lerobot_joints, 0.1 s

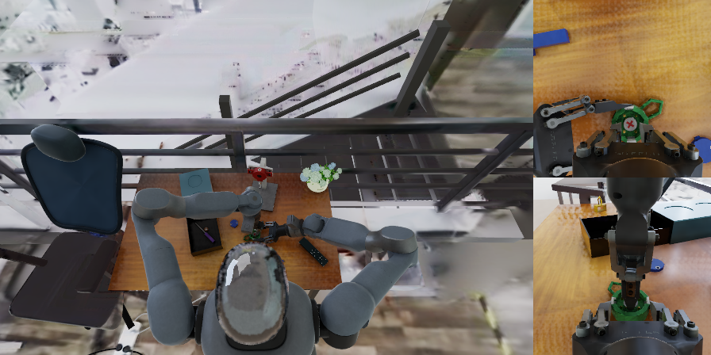R joints 6 44 -77 92 54 7 -24, 415 31 12, 8 86 -50, 99 -10 -1, 52. L joints -33 -66 85 -97 14 -25 62, 416 35 23, 0 -1 -100, 19 98 -1, 25. Camera -94 -32 1268, 55 1 -84, -1 -100 -1
{"right_j1.pos": 5.6, "right_j2.pos": 43.7, "right_j3.pos": -76.9, "right_j4.pos": 92.0, "right_j5.pos": 53.6, "right_j6.pos": 7.3, "right_j7.pos": -23.9, "right_grip.pos": 50, "left_j1.pos": -33.1, "left_j2.pos": -66.0, "left_j3.pos": 85.3, "left_j4.pos": -96.7, "left_j5.pos": 13.6, "left_j6.pos": -24.8, "left_j7.pos": 62.5, "left_grip.pos": 24}

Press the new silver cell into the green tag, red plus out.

{"right_j1.pos": 5.6, "right_j2.pos": 43.7, "right_j3.pos": -76.9, "right_j4.pos": 92.0, "right_j5.pos": 53.6, "right_j6.pos": 7.3, "right_j7.pos": -23.9, "right_grip.pos": 10, "left_j1.pos": -33.5, "left_j2.pos": -65.8, "left_j3.pos": 85.1, "left_j4.pos": -97.1, "left_j5.pos": 13.2, "left_j6.pos": -24.6, "left_j7.pos": 62.7, "left_grip.pos": 33}
